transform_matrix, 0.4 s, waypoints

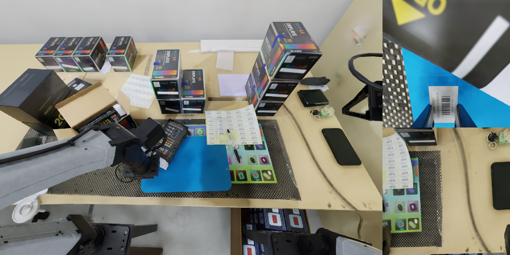R 274 -358 297, 44 1 -90, -1 -100 -1, 98. L 191 176 30, -3 -1 -100, 8 -100 1, 20. Camera 61 11 560, 52 4 -85, 4 -100 -2
right matrix: 0.898 -0.006 0.440 0.274 -0.009 -1.000 0.005 -0.358 0.440 -0.009 -0.898 0.297; gripper: 0.098
left matrix: 0.997 0.078 -0.029 0.191 0.078 -0.997 -0.009 0.176 -0.030 0.007 -1.000 0.030; gripper: 0.020

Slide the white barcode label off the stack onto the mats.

right matrix: 0.898 -0.006 0.440 0.274 -0.009 -1.000 0.006 -0.358 0.440 -0.009 -0.898 0.297
left matrix: 0.997 0.078 -0.004 0.192 0.078 -0.997 0.010 0.180 -0.003 -0.010 -1.000 0.035; gripper: 0.018
